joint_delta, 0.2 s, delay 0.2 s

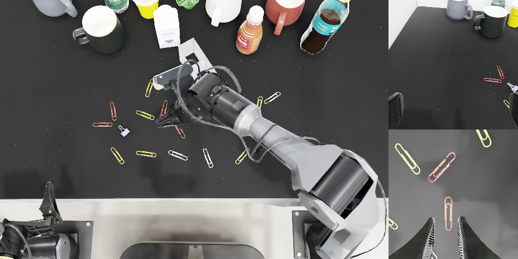R joints 45 111 -85 6 56 17, 287 18 76, 10 24 -96, 46 -87 -17, 19. L joints 0 0 -30 2 63 -5, 108 314 202, 86 6 -51, 9 -100 3, 99. Camera 54 -5 893, 24 -1 -97, -3 -100 0

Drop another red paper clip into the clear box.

R527502539481459539501
